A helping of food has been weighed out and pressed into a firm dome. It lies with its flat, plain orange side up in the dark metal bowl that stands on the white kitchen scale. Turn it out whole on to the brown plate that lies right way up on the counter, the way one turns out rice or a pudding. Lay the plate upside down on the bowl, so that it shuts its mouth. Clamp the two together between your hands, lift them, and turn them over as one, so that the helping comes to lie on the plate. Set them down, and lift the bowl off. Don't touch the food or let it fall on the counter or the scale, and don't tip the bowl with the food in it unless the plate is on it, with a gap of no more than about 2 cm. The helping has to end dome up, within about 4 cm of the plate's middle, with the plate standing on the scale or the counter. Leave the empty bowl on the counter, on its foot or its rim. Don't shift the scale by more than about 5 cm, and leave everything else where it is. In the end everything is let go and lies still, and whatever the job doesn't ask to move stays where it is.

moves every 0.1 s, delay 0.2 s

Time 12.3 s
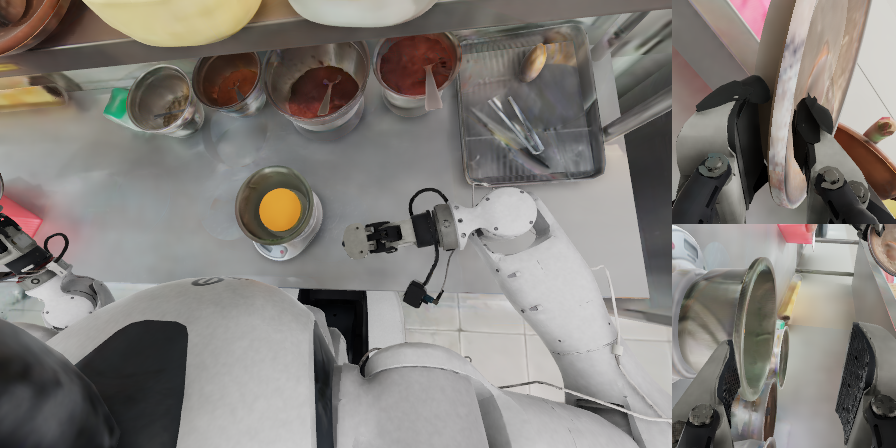C577 R489624261403516483484401497052e578603198 L326583280474428564564437455012e390632176

L533470495518493516490
L537473496517493518490
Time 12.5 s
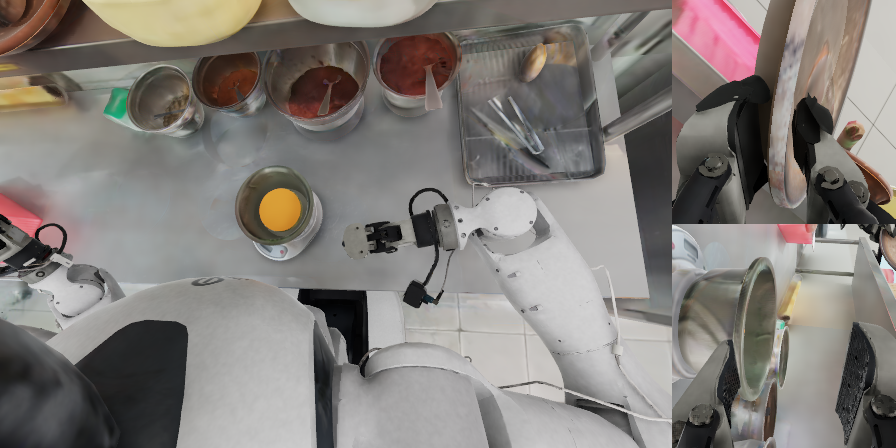C577 R489624261403516483484401497052e578603198 L331578279478420556571448452012e394636182

L542478499516494518490
L545481501515494519490e473504503
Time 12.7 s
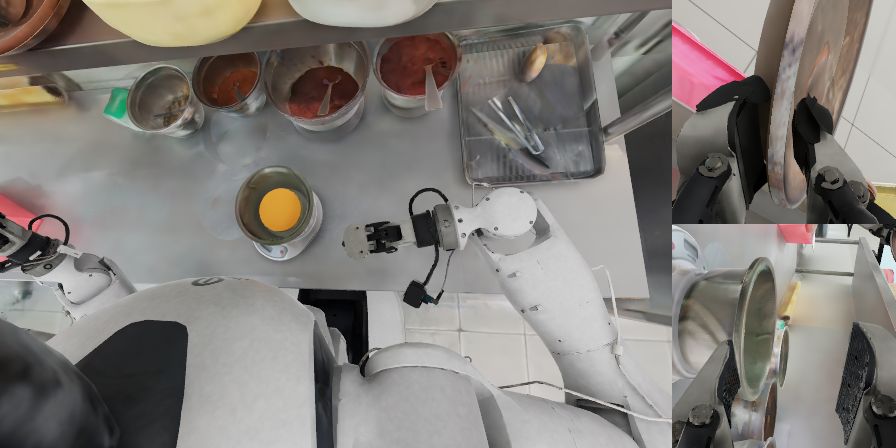C577 R489624261403516483484401497052e578603198 L338572278487411544579464450011e398640191

L556488507513496522490e473503504
L559493510511497522490
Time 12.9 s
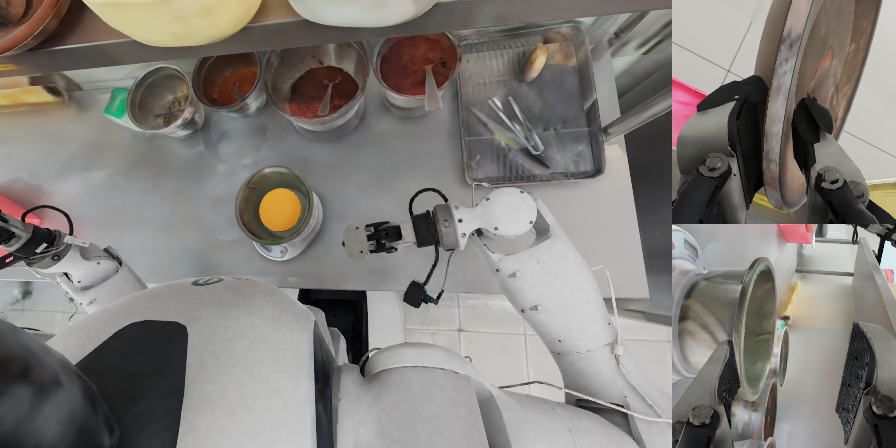C577 R489624261403516483484401497052e578603198 L346567277496406533586480453011e398641196

L557498511510496521490
L556501511510495521490e490504517
